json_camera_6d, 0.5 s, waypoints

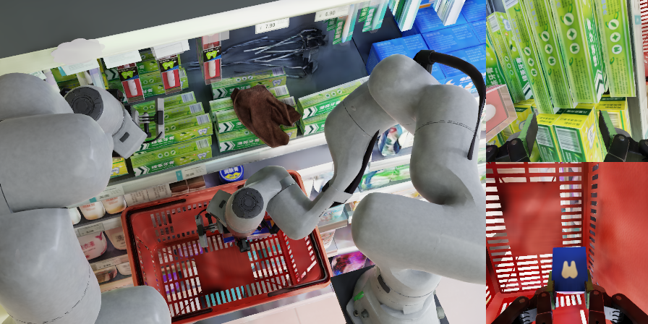R -18 191 1647, -9 29 95, -25 -93 26, 35. L -268 -77 1349, 0 4 100, 7 100 -4, 77. Camera 1250, 0 -49 -87
{"right": {"position": [-0.018, 0.191, 1.647], "rotation": [-0.963, 0.218, -0.157, -0.254, -0.930, 0.265], "gripper": 0.035}, "left": {"position": [-0.268, -0.077, 1.349], "rotation": [0.998, -0.070, 0.001, 0.070, 0.997, -0.044], "gripper": 0.077}}

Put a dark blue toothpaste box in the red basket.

{"right": {"position": [-0.033, 0.202, 1.664], "rotation": [-0.942, 0.257, -0.215, -0.308, -0.917, 0.253], "gripper": 0.000}, "left": {"position": [-0.268, -0.077, 1.349], "rotation": [0.998, -0.068, 0.004, 0.068, 0.997, -0.039], "gripper": 0.078}}
